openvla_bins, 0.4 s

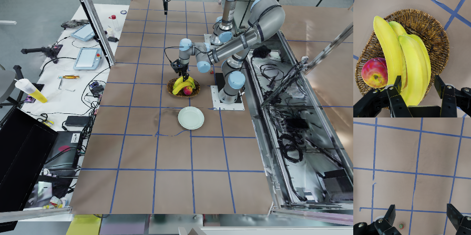R -92 -866 1228, -5 42 91, -11 -90 41, 88. L 44 -321 1223, -5 47 88, -50 -78 39, 62. Camera 1030, 4 -48 -88

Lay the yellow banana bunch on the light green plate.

128 128 128 128 128 128 255 128 128 128 128 129 127 41
